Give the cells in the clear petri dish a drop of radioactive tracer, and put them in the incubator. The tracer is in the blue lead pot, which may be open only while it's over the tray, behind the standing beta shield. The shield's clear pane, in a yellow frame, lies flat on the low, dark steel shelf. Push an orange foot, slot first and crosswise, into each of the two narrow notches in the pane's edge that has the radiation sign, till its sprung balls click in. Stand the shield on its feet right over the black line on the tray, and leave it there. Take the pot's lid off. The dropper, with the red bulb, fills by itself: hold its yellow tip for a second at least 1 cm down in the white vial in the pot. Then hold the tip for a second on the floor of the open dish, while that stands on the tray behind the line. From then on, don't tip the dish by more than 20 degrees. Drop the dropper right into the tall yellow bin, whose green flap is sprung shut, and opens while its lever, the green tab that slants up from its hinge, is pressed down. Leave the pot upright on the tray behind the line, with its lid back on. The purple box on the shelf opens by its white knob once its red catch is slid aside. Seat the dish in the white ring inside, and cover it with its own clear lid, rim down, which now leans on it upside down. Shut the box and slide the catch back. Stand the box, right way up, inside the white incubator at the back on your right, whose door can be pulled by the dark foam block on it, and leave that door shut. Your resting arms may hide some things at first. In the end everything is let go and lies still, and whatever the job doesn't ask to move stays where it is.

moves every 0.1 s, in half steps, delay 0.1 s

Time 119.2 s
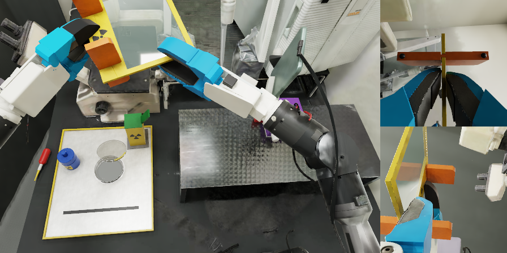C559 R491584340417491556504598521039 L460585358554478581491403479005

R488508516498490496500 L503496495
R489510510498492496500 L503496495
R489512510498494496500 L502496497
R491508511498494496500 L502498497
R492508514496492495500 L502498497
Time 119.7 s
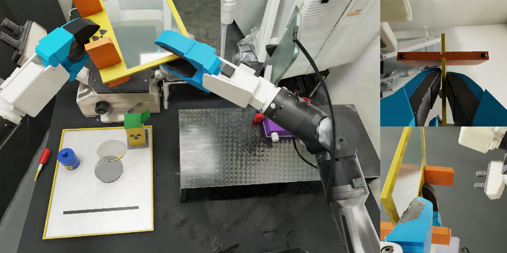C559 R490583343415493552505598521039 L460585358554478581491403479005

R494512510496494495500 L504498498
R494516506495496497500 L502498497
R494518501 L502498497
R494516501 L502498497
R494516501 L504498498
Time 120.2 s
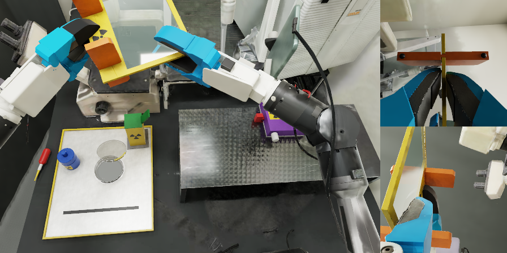C559 R490582344414494551505598521039 L460585358554478581491403479005

R496516500 L502498497
R496516500 L502498497
R494516501 L502498497
R494516501 L502498497
R496516500 L502496497
R496516500 L502496497
R494516501 L502496497
R494516501 L502496497
R496516500 L502496497
R496516500 L502496497
R494516501497496498460 L502496497
R494516501497496498460 L504498498
R494516501498498496475
R497508498498498499495
R498508499 L502504501
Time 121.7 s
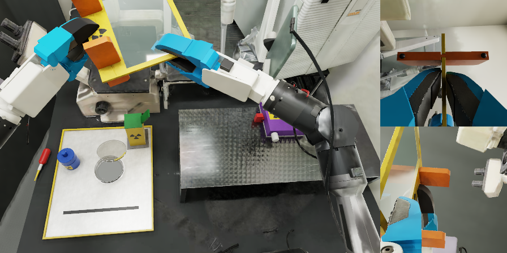C559 R490583345414495551506598520005 L460584358554477581490403479005

R498508499 L502504501
R498508499 L502504501
R497504498 L503510502
R498500499 L503516502
R498496499 L503522502
R498496499 L504518500
R498494499 L504516500
R499494497 L503514502503500507496
R498494499 L503514502503500507496
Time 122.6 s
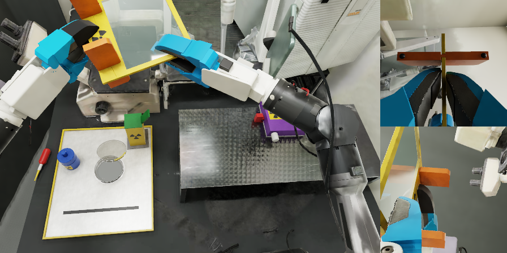C559 R489584345414496550508598520005 L459585358553476581488403479005

R498494499 L502514504501498506496
R498494499 L502512504500498507496
R499492497 L502512504500500507496
R499492497 L503512502500500507496
R498492499 L503512502500500507496
R498494499 L502512504500498507496
R500494500 L502512504500498507496
R501494498 L502512504500498507496
R499492497 L505512503500500507496
R498494499 L506512501502500508496
R498494499 L503510502502500508496
R498494499 L502512504500500507496
R499494497 L502512504501500506496
R498494499 L502512504500498507496
R498494499 L502512504500498507496
R500494500 L502510504501500506496
R501494498 L503512502500500507496
R499494497 L503512502500500507496
R499494497 L502512504501500506496
R499494497 L502512504500500507496
R498494499 L502512504500500507496
R500494500 L502512504501500506540
R501494498 L502510504500498507540
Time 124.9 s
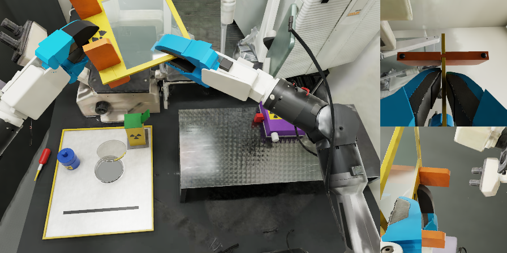C559 R489584345414496550508598521005 L459585358553476581488403479005

R501490498 L502514504500498507540
R501484494 L502522508499500509524
R501478494 L503528511498500508510
R503476495503502507496 L503532514498500508500
R504476493503502507496 L503534514496500507500
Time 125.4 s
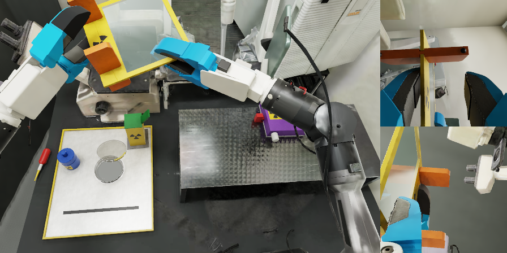C559 R489587345413499550509598519005 L459582356553473581488404476059

R503476495503502507496 L503534514496500507500
R503476495503502507496 L503534514496500507500
R503476495503502507496 L490538496495500509500
R505476496503502507496 L478542479495500509500
R505474496503502507496 L457554467492496505500
R508474498504502505496 L442564464491490499500
R511476502504504505496 L455560482489492498500
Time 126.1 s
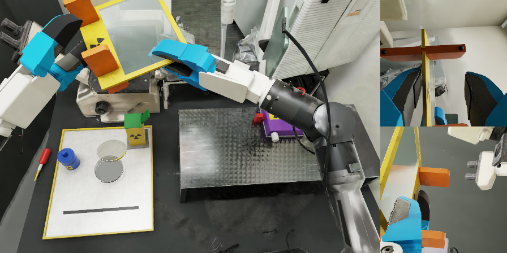C559 R488587344412499548509598518005 L455583350552473581488404476060

R511474502504504505496 L453574511485486491500
R507474500504504505496 L449590534481480486500
R507474500504504505496 L452590541480480487500
R507472500503502507496 L445598548478476486500
R507470497505502508496 L443604547477474484500
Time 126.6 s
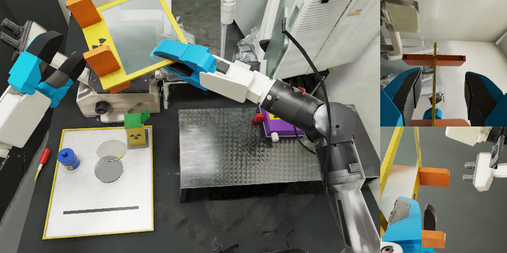C559 R488588345413500549510598518005 L447590349541473587479404480060

R507468497505502508496 L454594540480478487500
R507468497505502508496 L454598540478478486500
R507468497504502509496 L453602539475476487500
R507468497502502508496 L462594535477482491500
R507466497502502508496 L458602533474480489496
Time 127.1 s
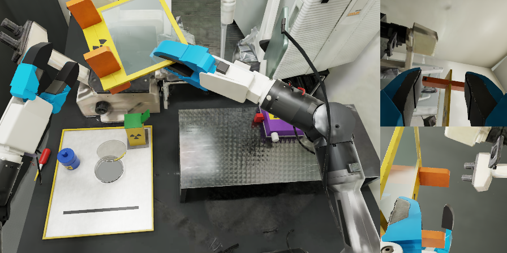C559 R488588345413500549511598518005 L438600354524477594467407485060

R507466497504502509496 L457608532472480488500
R507466497505502508496 L466600528475482491500
R507466497505502508496 L463604526472482492500
R507466497505502508496 L459608524470480491500
R507466497505502508496 L469594521474484493500
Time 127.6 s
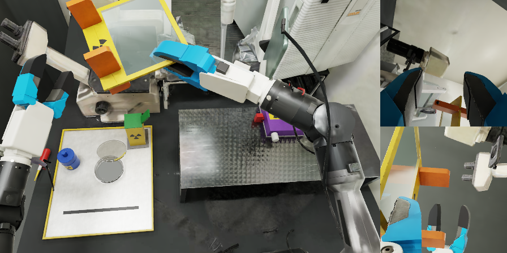C559 R488588345413500549510598518005 L429614358507488599454412492057

R498476487508500502496 L463600517472484492500
R489484477513496498496 L460604515469482490500
R490484475513494498496 L469590512473486495500
R480500464519490493496 L466594510471486494500
R471510452524486487496 L461596509469484493500
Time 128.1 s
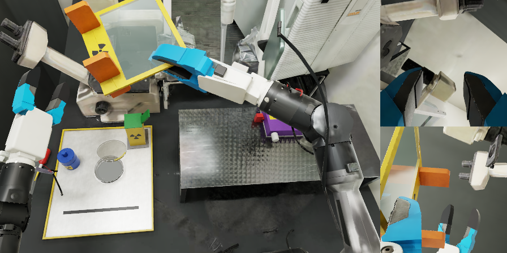C559 R487590344412502548514597522005 L420627359494503600441419499057

R475502457521488492496 L471578508474490496500
R471508452523484489496 L468580506474488493495
R467518447527482486496 L465588507469488490495
R473508455522484490496 L471578508473492495500
R470518453523482489496 L471588508468492495500
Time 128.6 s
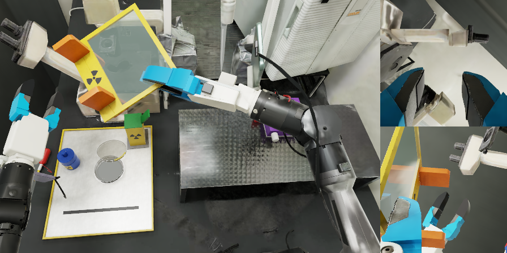C559 R482599338408508539523590536005 L413637357484519597431428502052

R467526454524480487496 L466594505466490493500
R472520462521484489496 L466582505470492496500
R470532461522482488496 L461586502468490495500
R469540460524480484496 L457590502466490491500
R474532465522484488496 L460580501470492496500
